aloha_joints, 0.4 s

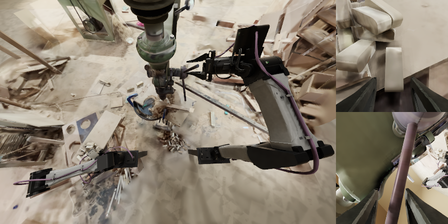R joints 10 90 100 -45 -59 96, 353 -101 418, 27 92 -29, -64 -5 -76, 36. L joints 105 167 44 60 41 52, 36 615 -213, 55 50 -67, 67 -74 1, 46. Camera 50 1 713, 35 -2 -94, -4 -100 0
[1.826, 2.910, 0.767, 1.041, 0.717, 0.903, 0.51, 0.176, 1.569, 1.746, -0.778, -1.027, 1.683, 0.40]

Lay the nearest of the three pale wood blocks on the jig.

[1.826, 2.910, 0.767, 1.041, 0.713, 0.903, 0.02, 0.176, 1.569, 1.746, -0.778, -1.027, 1.683, 0.40]
